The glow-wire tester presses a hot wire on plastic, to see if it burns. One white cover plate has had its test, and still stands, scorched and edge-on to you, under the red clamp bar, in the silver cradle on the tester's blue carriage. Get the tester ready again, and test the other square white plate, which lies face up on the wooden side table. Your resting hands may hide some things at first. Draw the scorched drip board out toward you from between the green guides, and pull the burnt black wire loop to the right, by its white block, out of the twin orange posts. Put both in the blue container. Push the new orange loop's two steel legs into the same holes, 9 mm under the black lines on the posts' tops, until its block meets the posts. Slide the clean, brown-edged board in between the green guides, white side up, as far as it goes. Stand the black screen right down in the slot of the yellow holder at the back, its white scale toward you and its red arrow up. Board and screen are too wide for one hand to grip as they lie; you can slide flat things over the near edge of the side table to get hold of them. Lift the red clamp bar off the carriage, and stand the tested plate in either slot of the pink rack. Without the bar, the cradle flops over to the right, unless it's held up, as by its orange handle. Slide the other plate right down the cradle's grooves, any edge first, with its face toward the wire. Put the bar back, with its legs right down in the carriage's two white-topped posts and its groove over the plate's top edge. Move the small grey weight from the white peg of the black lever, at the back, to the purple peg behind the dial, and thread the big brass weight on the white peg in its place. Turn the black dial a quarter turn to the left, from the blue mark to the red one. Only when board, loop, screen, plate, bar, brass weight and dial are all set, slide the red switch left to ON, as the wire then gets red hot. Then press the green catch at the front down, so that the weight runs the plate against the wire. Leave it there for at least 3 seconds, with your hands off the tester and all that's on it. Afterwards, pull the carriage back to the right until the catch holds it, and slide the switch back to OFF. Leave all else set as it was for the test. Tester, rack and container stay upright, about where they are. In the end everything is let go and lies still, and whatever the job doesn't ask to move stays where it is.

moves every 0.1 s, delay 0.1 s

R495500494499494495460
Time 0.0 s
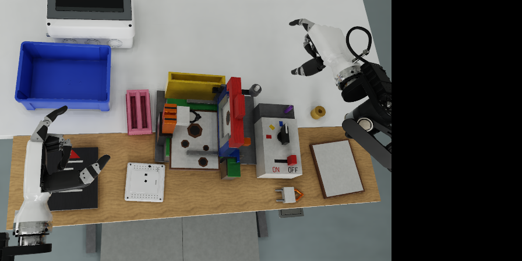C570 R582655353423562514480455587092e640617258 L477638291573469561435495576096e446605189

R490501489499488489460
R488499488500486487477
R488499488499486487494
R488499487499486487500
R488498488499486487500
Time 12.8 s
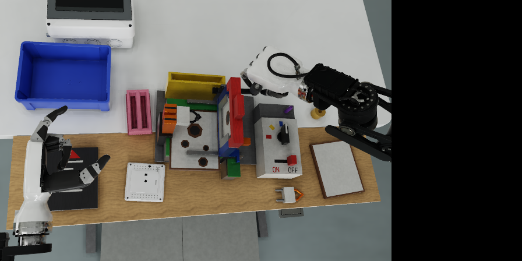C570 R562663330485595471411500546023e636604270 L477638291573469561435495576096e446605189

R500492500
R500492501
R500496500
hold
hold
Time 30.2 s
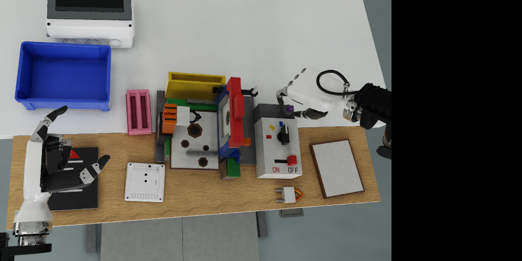C570 R581666319469587461416495554030e651585267 L477638291573469561435495576096e446605189

R483492480487509511500
R483491479487509511500
R484491478487509511500
R485491477486508511500
R485490477486508511500
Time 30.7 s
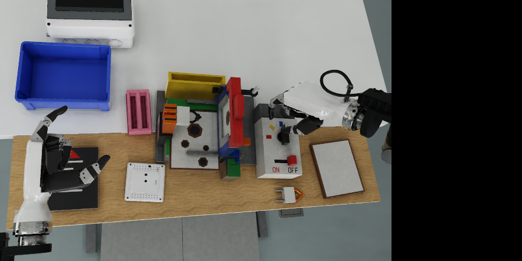C570 R572661308445567449428494569030e653587265 L477638291573469561435495576096e446605189

R486491478487508510500
R486491478487508510500
R487492478486509511500
R488493479486509511500
R489495480486509510500
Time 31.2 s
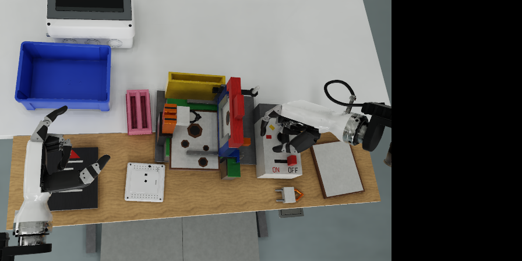C570 R565656297426540446441500580030e655589262 L477638291573469561435495576096e446605189

R489496481486510510500
R489498481487510510500
R489499482487510509500
R489499482486510509500
R488500483486510510500
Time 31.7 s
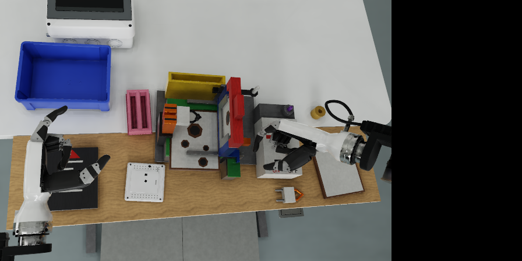C570 R560655288413515453454510588031e657593259 L477638291573469561435495576096e446605189

R487501484486510510500
R487502484486511509500
R486502485486511509500
R486503485486511509500
R485504486486511509500
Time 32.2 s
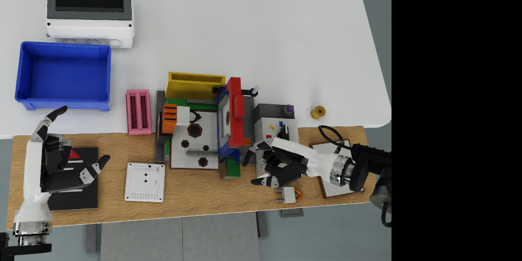C570 R553656280404488474471529591031e657601255 L477638291573469561435495576096e446605189

R485505486486511509500
R485505487486511509500
R484505488486511508500e492527483
R484506490486512508500e490528481
R484507489485512508500
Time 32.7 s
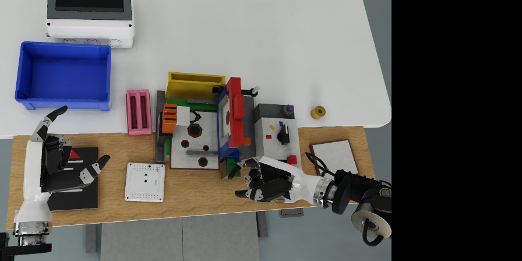C570 R546658274405470499484548587031e654613249 L477638291573469561435495576096e446605189

R484507491486512508500
R484506493486512508500
R485506494485512507500
R485506496486512507500
R486507497486512506500e483522474
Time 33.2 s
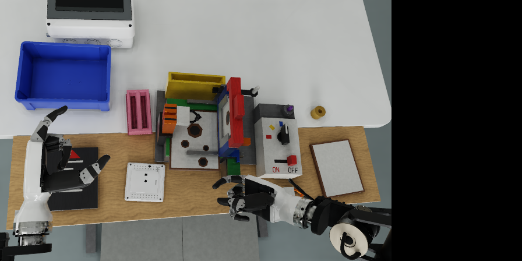C570 R539662271411462526494566575031e648623241 L477638291573469561435495576096e446605189

R488508498485513506500e482521473
R489508500484513506500
R490509502485512505500
R492509505486512505500
R493510505485512505500
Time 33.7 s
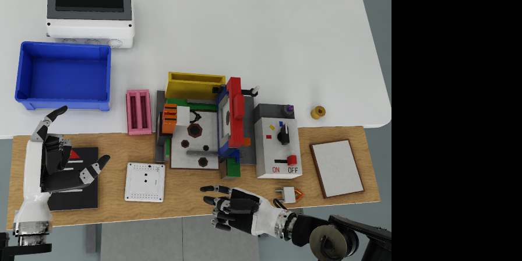C570 R533667271425466557502584554031e639633229 L477638291573469561435495576096e446605189

R495511507484513505500
R497512508484513504500
R499512509485512504500
R499512510485512504500
R500512510486511504500
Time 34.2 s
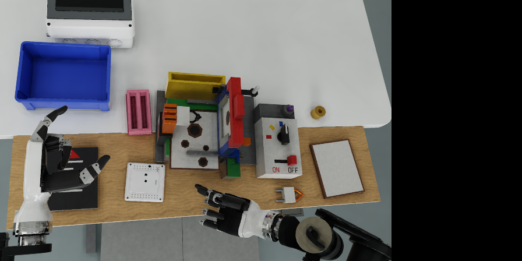C570 R531673275443480579504596527031e631637222 L477638291573469561435495576096e446605189

R500509508488510504500
R501508507490508502500
R501504504495504501500e506498517
R502503506499502500500
R502504505496504501500
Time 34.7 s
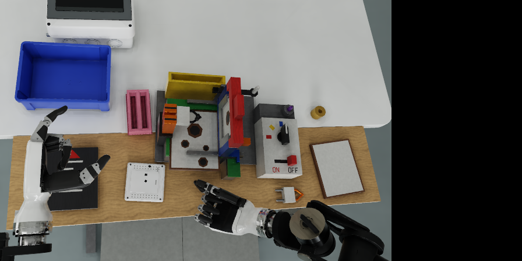C570 R532677278454492589502600510031e628638223 L477638291573469561435495576096e446605189

R502503506495505501500
R501504505494505502500e501499508
R501504506495504501500
R502503505497503500500
R500501503
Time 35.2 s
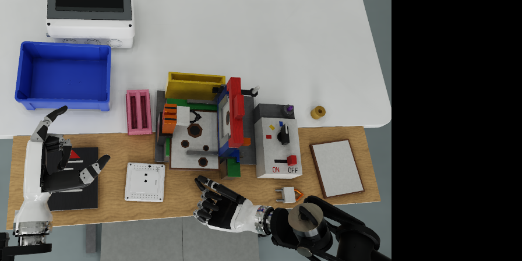C570 R532679280461500592501600500031e628638225 L477638291573469561435495576096e446605189

Re503499506
Re503498506
R501499502
hold
hold
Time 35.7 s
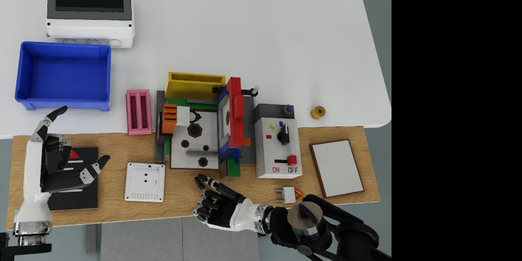C570 R532679281462501593501600500031e628638226 L477638291573469561435495576096e446605189

hold
R498500506
R495500510
R494499512
R496498509e502495520
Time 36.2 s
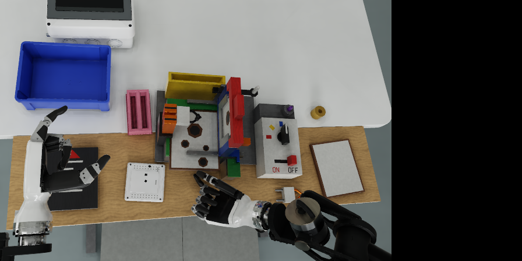C570 R531680283462501593501600499031e627638228 L477638291573469561435495576096e446605189

R497499507e505494522
R499500509
R498500508
R497499507
R497499507e502494518
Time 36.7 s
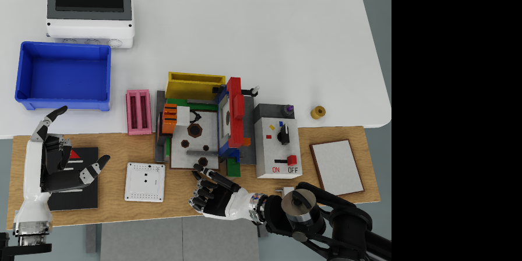C570 R530679286462501593501600499031e627636235 L477638291573469561435495576096e446605189

R498499505e504492520
R501500504
R501500502
hold
hold
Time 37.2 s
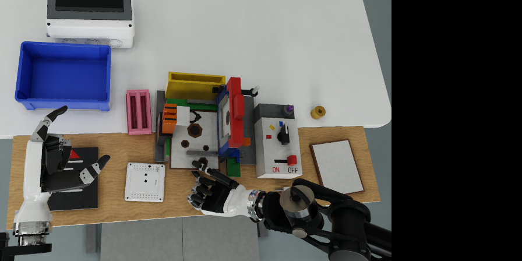C570 R529679288462501593500600499031e627634240 L477638291573469561435495576096e446605189

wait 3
R500500500500500501467
R500500500500500501467
R500501500500499500493
R500501500500500499494
R501501499500500499494
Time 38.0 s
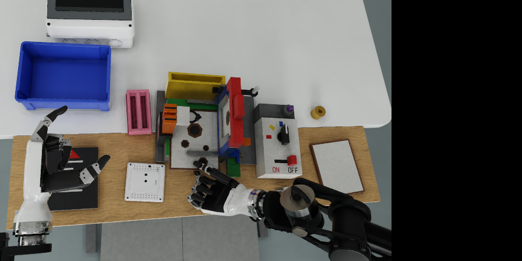C570 R529679288462500593500600500010e628634240 L477638291573469561435495576096e446605189

R500501499
hold
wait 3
R500500491500496500494
R501500482500492500494
R501500478500490500494
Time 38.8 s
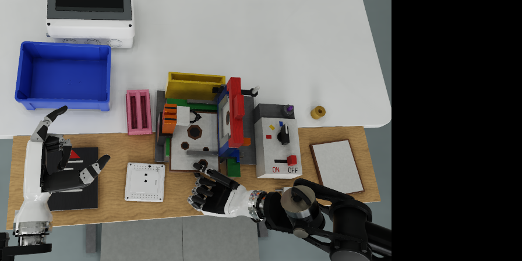C570 R529679286459500591500600500010e628634241 L477638291573469561435495576096e446605189

R500500478500490500494e512489516
R500500478500490500494e511487519
R501499480501490499494
R500499479500490500494
R500498479500490500494
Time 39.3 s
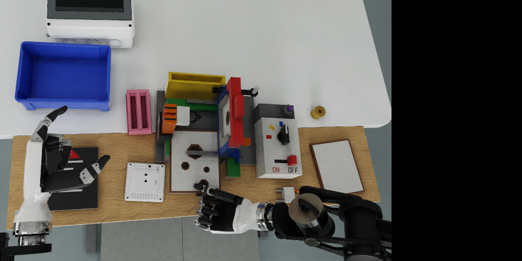C570 R530679276446501584500600499010e633630246 L477638291573469561435495576096e446605189

R500498480501491500494
R499497480501490501494e504489515
R498496481500492501494e502489516
R499496486501494501494
R498496488501495501494
